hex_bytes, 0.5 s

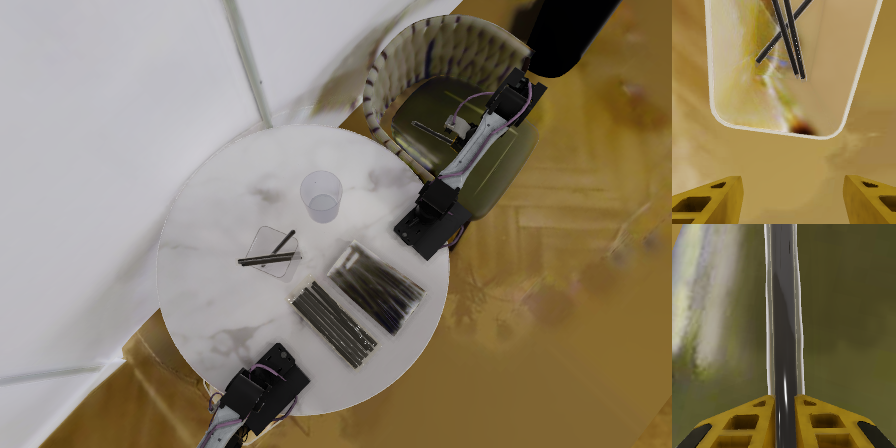R 415 1311 622, -36 91 21, 52 1 86, 8. L -293 1417 -286, 0 100 0, 71 -1 70, 52. Camera 1112, 0 97 25, 100 0 0

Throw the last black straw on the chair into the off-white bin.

9EF63C58D8BD96D822FFF9747B64C36AC8369BB731
